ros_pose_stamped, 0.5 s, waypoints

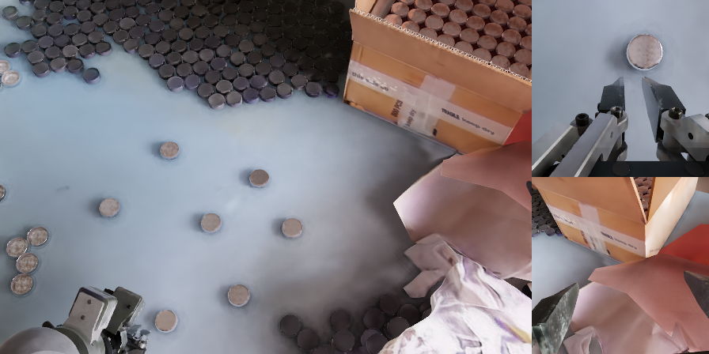R 532 -321 265, 77 24 -60, 30 -96 0, 88. L 283 238 45, 40 -11 -91, -27 -96 0, 16. Camera 114 13 957, 46 8 -89, 17 -99 0
right_pose: {position: {x: 0.5320, y: -0.3214, z: 0.2650}, orientation: {x: -0.884, y: -0.134, z: -0.443, w: 0.066}}
right_gripper: {position: 0.0882}
left_pose: {position: {x: 0.2826, y: 0.2378, z: 0.0453}, orientation: {x: 0.968, y: -0.134, z: 0.209, w: 0.029}}
left_gripper: {position: 0.0163}

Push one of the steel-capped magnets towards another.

left_pose: {position: {x: 0.2835, y: 0.2246, z: 0.0316}, orientation: {x: 0.977, y: -0.139, z: 0.159, w: 0.021}}
left_gripper: {position: 0.0152}
